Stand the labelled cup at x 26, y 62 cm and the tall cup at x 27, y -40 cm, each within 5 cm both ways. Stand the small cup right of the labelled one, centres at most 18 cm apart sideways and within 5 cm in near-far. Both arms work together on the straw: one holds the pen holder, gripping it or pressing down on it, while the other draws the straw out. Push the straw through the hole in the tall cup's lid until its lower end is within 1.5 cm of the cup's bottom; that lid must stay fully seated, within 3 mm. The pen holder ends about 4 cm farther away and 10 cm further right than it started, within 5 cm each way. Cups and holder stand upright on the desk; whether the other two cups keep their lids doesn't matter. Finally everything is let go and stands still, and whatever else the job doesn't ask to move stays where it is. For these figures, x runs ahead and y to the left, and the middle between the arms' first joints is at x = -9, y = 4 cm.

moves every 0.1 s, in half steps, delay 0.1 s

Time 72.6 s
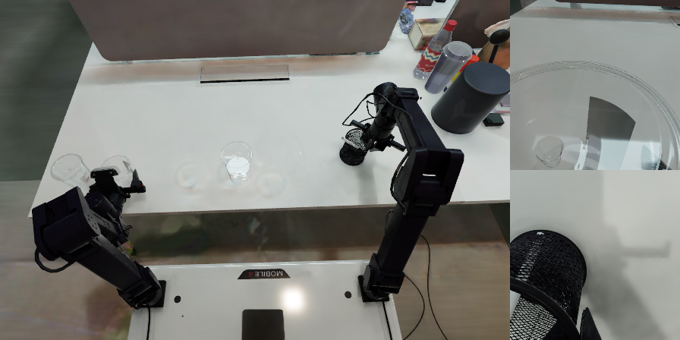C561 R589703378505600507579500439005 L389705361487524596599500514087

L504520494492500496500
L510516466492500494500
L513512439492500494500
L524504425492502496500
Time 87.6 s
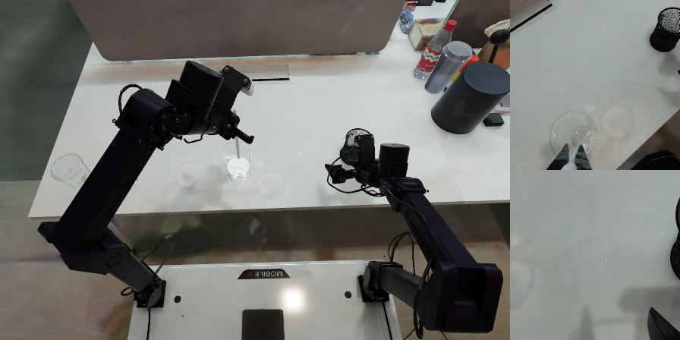C561 R557691358452561564588533534087 L488632354540571558578507438007

R413462482539458516500 L496522496492500506494
R411460482539458516500 L498520496494500506494
R411460482541458514500 L498520496494500506494
R411460482541460514500 L498520496494500506494
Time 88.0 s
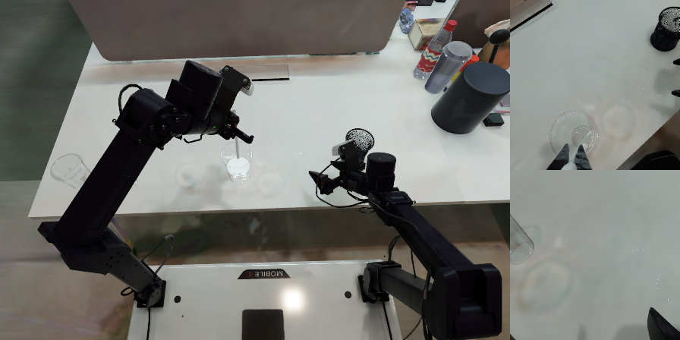C561 R543690354437546563577529557087 L488633354539571558578507438007

R413462480539460514500 L498520496494500506494
R413460482539458514500 L498518496494500506494
R417462482539460514500 L498518496494500506494
R441464485530470511500 L498518496494500506494
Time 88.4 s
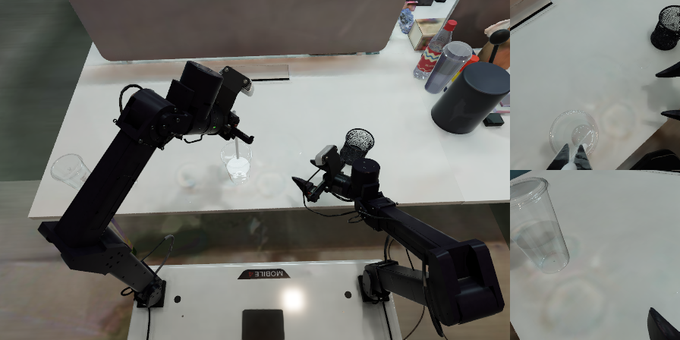C561 R530689352423531556563520575087 L488633354539572558578507438007

R449464488526472509500 L498518496494500506494
R449466488526472509500 L498518496494500506494
R447468484526472509500 L498518496494500506494
R455466486524474509500 L498514498496500504494
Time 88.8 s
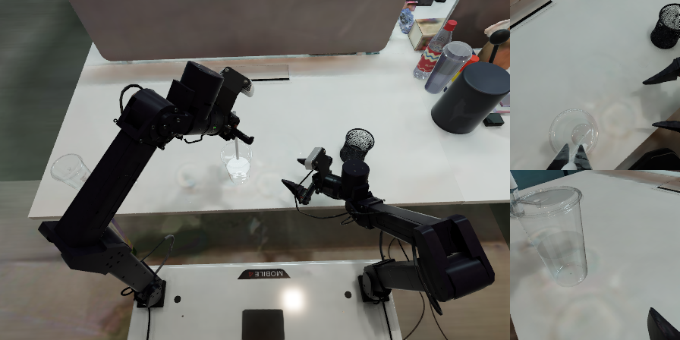C561 R522689352417524550554513583087 L488634353539572557578507438007

R461466486520478509500 L498508498
R467468486518480509500 L500506498
R469470487518480509500
R471470487516480507500
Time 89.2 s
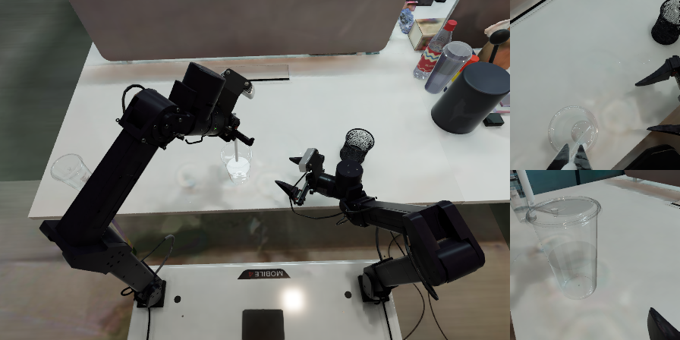C561 R517688352413518546548508587087 L488635353538573556578507438007

R471470485516480507500
R471470485516480507500
R477472485514482507500
R483472485512486507500
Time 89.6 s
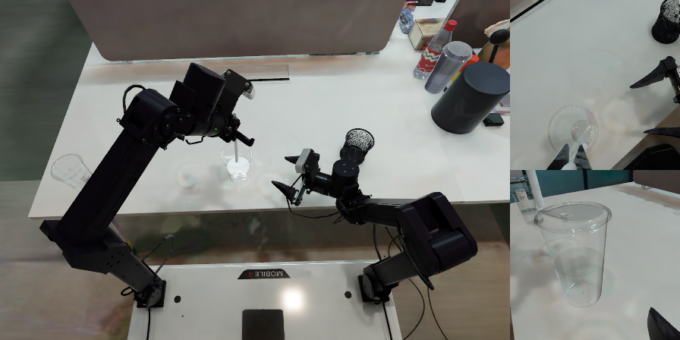C561 R514688352411516543544505590087 L488635353538574556578507438007

R485474483510488504500
R487476485508488504500
R489478485506488504500
R489478485506488504500
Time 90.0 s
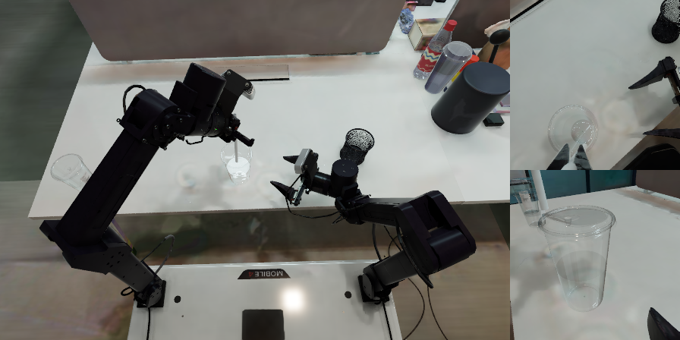C561 R513687351411515542543504590087 L488635353538574556578507438007

R489478485506488504500
R489476487506488504500
R489476487508488504500
R489476485508488504500
R489476485508488504500
R489476485508488504500
R491476486506488504500
R491476486506488504500
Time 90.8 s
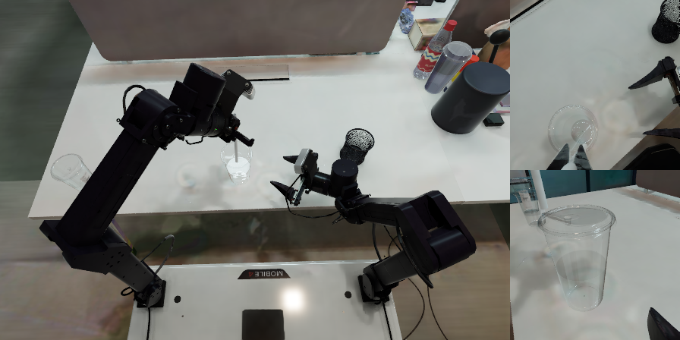C561 R513687351410515541542503591087 L488635353538574556578507438007

R492482490506492504500
R492486492504494504500
R492486492504494504500
R494488492504494502500
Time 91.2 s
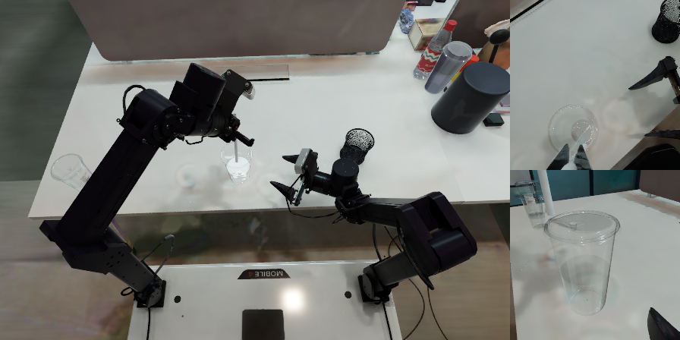C561 R513686351410513540541502591087 L488635353538574556578507438007

R494488492504494502500
R494488492504494502500
R494488492504494502500
R494488492504494502500
R494488492502494502500
R494488492502494502500
R494488492504494502500
R492486492504494504500
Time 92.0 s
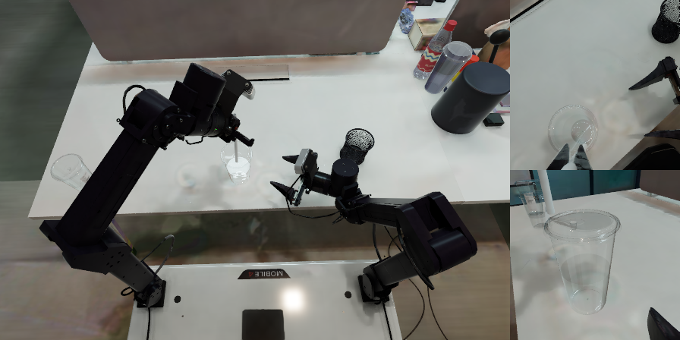C561 R513686351410514540541503591087 L488635353538574556578507438007

R492486494504494504500
R494486494504494502500
R494488492504494502500
R494488492504494502500
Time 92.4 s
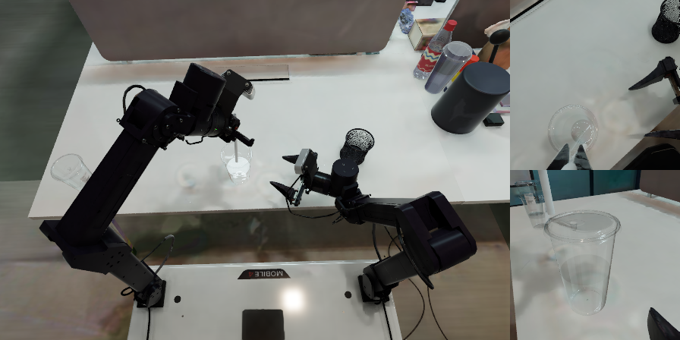C561 R513686351410513540541503591087 L488635353538574556578507438007

R494486494504494502500
R494486492504494502500
R494486492504494502500 L498500500502500498494
R494486494504494502500 L496498500504500496494
R494486494504494502500 L498494502508500494494
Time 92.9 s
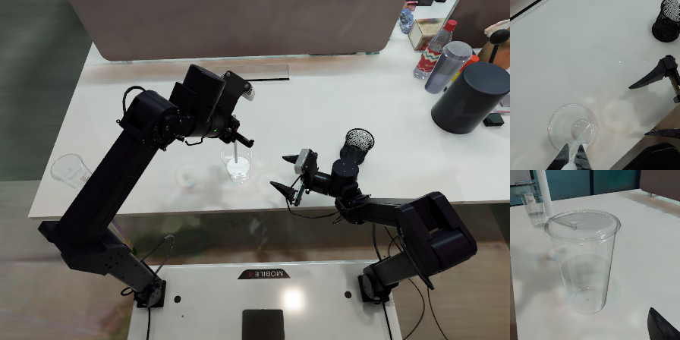C561 R513686350410514540541503591087 L487636353538574556578507438007

R494486494504494504500 L498494502508500492494
R494486494504494504500 L500496504506500494494
R492486492504494502500 L502496504
R492486492504494502500 L504496504
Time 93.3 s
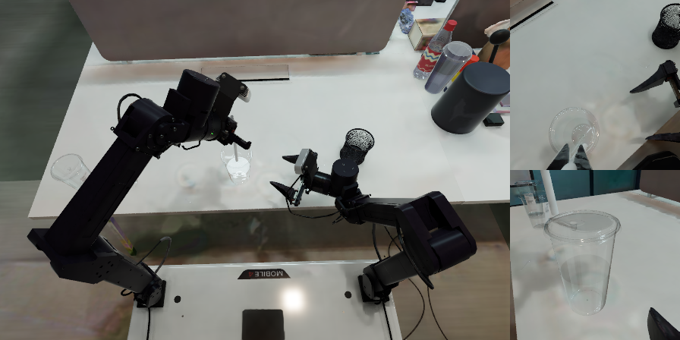C561 R513686351409513540541502591087 L487635353540570559579507439007

R494488492504494502500 L502498502
R494486494504494502500
R494486494504494502500 L502498502
R494486494504494502500 L502498502
R494486494504494504500 L502498502
R494486494504494504500
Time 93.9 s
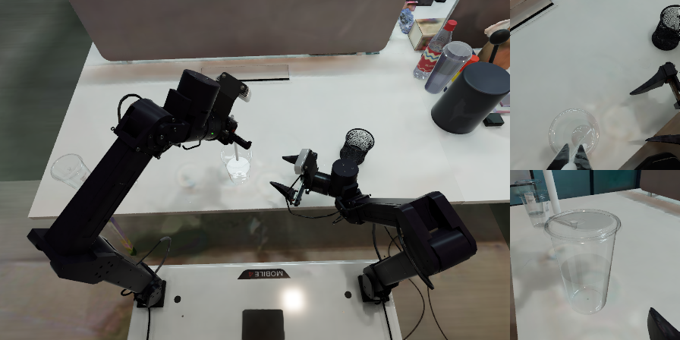C561 R513686350409514540541502591087 L487635353540570559579507439007

R494488494504494502500
R494490494502494502500
R496492494
R496492494
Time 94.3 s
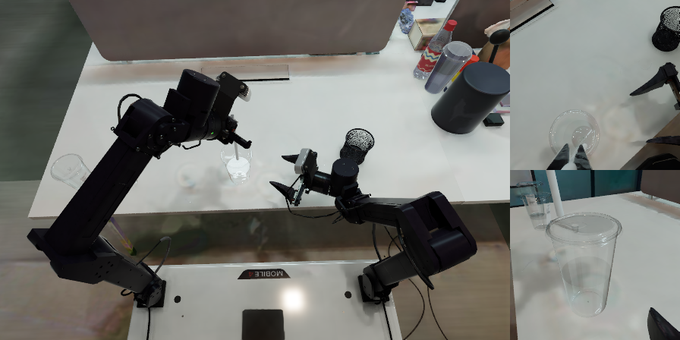C561 R513686350409513540540502591087 L487635353540570560579507439007

R494492494
R494492494
R496492494
R496492494
R496492494
R496492494
R494492494
R494492494 L500510502
R496492494 L500520502
R496492494 L502526504
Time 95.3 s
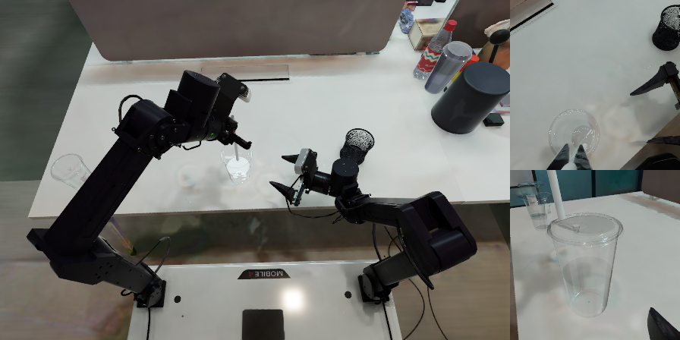C561 R513686350409513539540502592087 L487637353540570559579507439007

R496492494 L502528504
R496492494 L500546506
R494492494 L500562508
R494492494 L502544508
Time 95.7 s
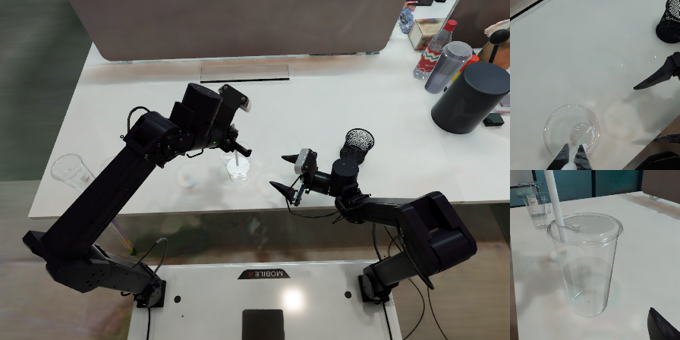C561 R513686350409513539540502592087 L486646353539571559579507439007

R496492494 L504542508
R496492494 L502554508
R496492494 L500556508
R484504499500496500500 L502550508
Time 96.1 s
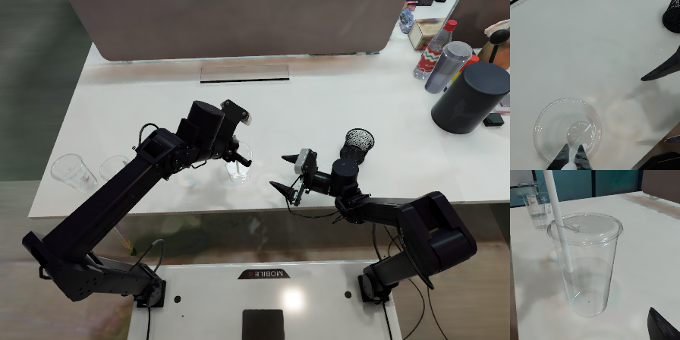C561 R513686350409513539540502592087 L486657354539571559579507439007

R476512505500496498500 L502542508
R476514509500496496500 L502540506
R480508509 L502532506
R484504503 L502518504
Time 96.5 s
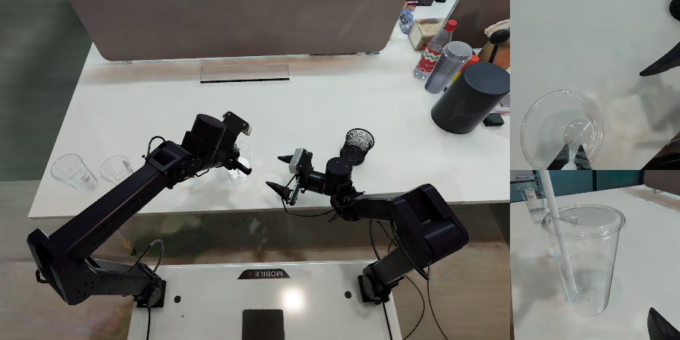C561 R509689352409515539540503592087 L486667355539571559579507439007

R484504501502498498500 L502512504
R484500503 L500512504
R484504505 L500514502
R486504503500498498500 L500512502
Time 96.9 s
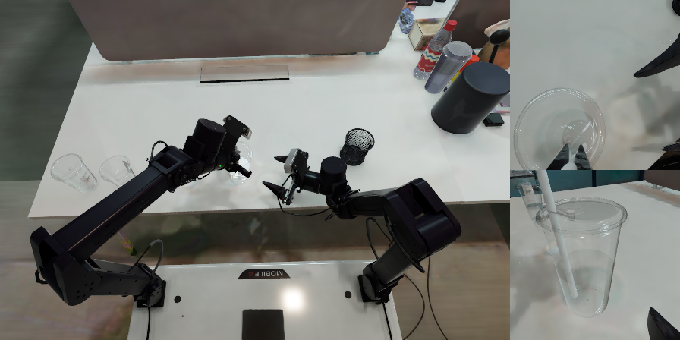C561 R507691353410517539540502592087 L486671356540570559579507439007

R486500503 L502510502
R486502503 L502510502
R486504501500496500500 L500512502
R490496500 L500506502
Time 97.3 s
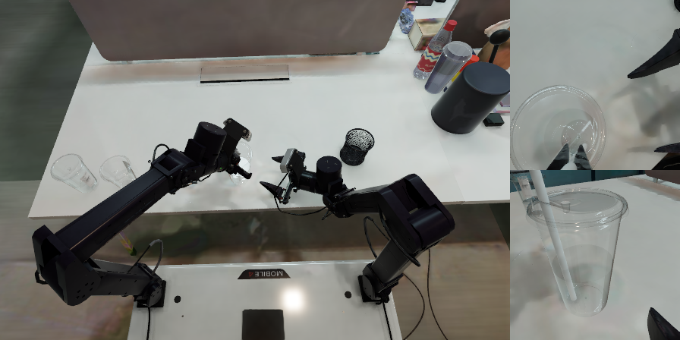C561 R505694354410519539540503592087 L486673356540570559579507439007

R492492498
R494494498
R494494498
R496494496
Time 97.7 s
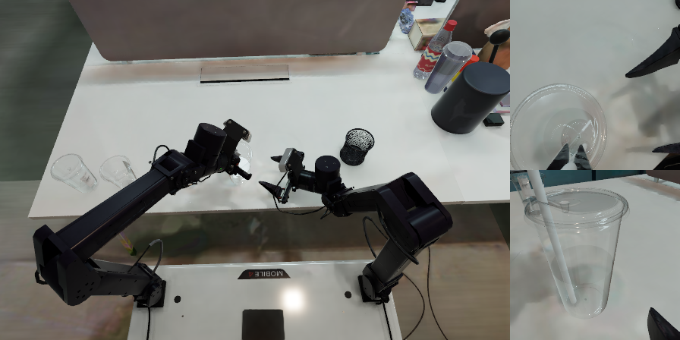C561 R505694355410519539540503592087 L486674356540570559579507439007

R496494496
R496492496
R496492496
R496494496
R496494496
R496492496
R496492496
R496494496
R476504503 L500500500500500500538
R455514512 L500500500500500500538
R439518519 L500500500500500500528
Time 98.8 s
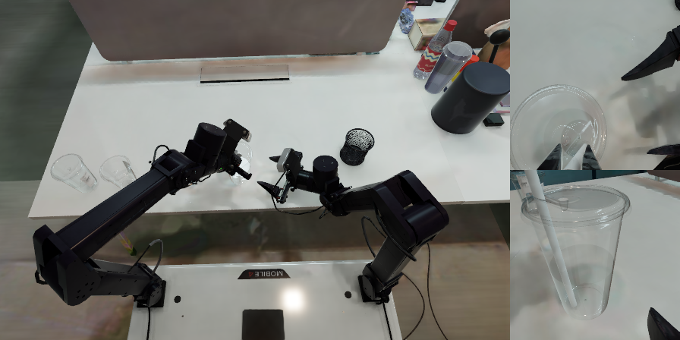C561 R502696355410520538540503592087 L486674356540570559579507439026

R433516523 L500502498500500500508
R447508516
R447504518 L489482481
R439502523 L478464465
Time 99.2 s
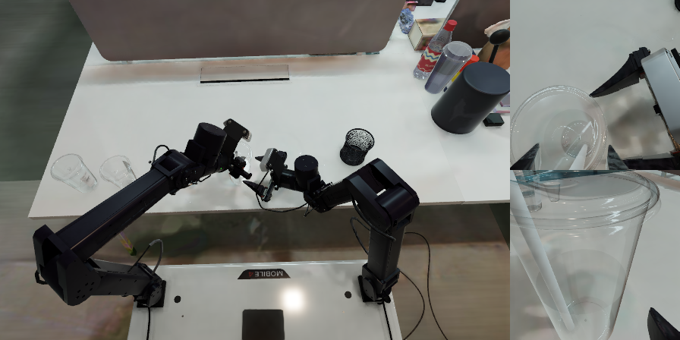C561 R492701359410521538539502592087 L486673356540570560579507439044

R443502519 L468452452
R455498512 L466452450
R466496508 L468458450
R480496503500498502465 L468460450
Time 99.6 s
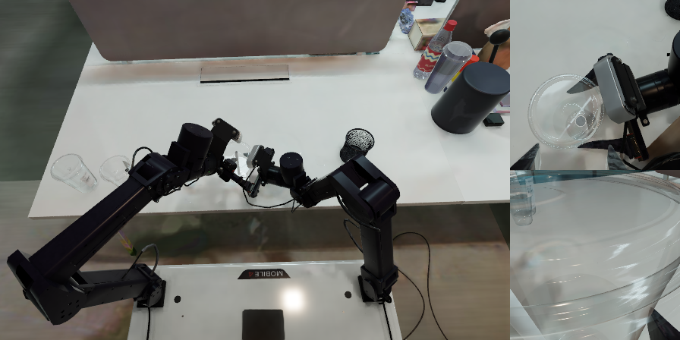C561 R482702364410520538539501592087 L481663348541568560578507438044

R490496500500498500465 L468462452
R496494498500498502478 L474470463
R496476498500498502478 L485490479
R496462498502498502478 L492504492
